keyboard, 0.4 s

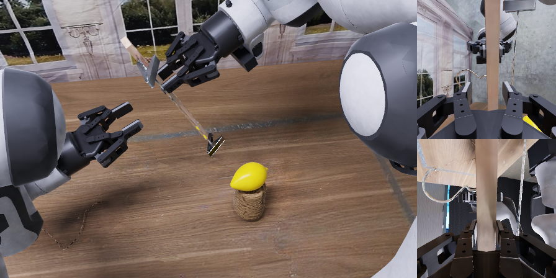R -77 521 579, -78 42 -46, 49 -4 -87, 26. L -155 597 550, 85 -26 46, 47 -1 -88, 45. Camera 879, 0 77 64, 100 0 0

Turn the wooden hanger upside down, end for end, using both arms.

R> a5 r14 s2 k1 j2 x26 L> d4 r1 w2 l1
